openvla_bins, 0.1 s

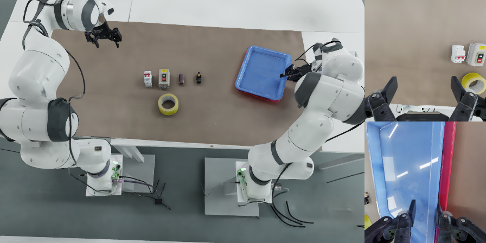R 579 -252 1264, -58 7 81, 74 47 48, 34. L -348 -354 1047, -1 35 94, 100 -4 3, 89. Camera 1142, 2 -35 -94

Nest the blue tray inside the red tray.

128 127 125 128 128 128 163 128 128 128 128 128 128 255
